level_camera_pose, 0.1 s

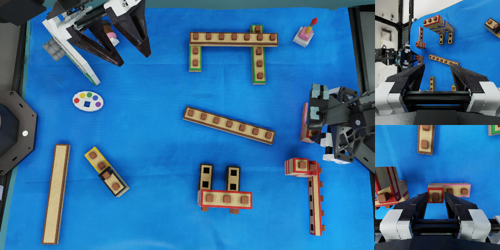R 300 716 157, -28 96 5, 18 0 98, 30. L -84 445 216, 46 65 -60, -82 57 -1, 51. Camera 770, 1 97 23, 100 -1 0
R575679289472596505518500598030 L479611304546565440418557499051

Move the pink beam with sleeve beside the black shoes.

R575681289475597506518499598000 L479611304546565440418557499052
